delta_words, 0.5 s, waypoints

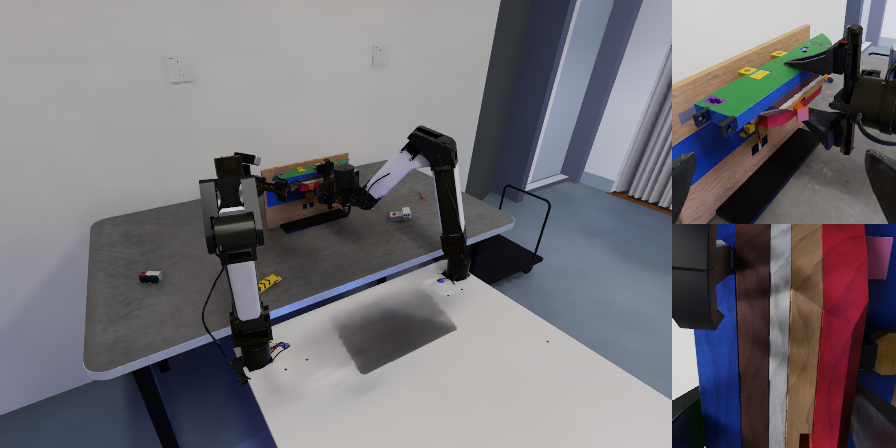R -65 481 1151, -51 7 86, 4 100 -6, 62. L -173 414 961, 41 23 88, 90 0 -43, 88. Camera 666, 0 49 87, 100 0 0

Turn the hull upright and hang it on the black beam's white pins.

R left 7 down 4 away 9 tipaway 0 close 41 L right 0 open 1
